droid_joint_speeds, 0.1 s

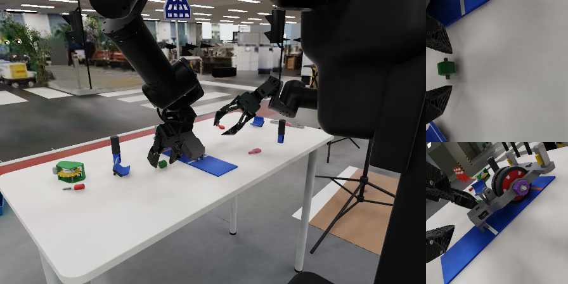R joints -5 -23 8 -97 -151 35 -63, 416 -55 110, 25 81 -53, -67 -25 -70, 40. L joints -99 32 -143 -105 -48 11 -39, 489 139 16, 50 -7 -87, 15 99 1, 51. Camera -232 644 403, 65 -68 -34, -72 -70 0

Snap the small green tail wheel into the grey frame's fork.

[0.00, 0.00, 0.00, 0.00, 0.00, 0.00, 0.00, 0.58, -0.25, 0.25, 0.05, -0.60, 0.08, 0.14, -0.48, 0.43]
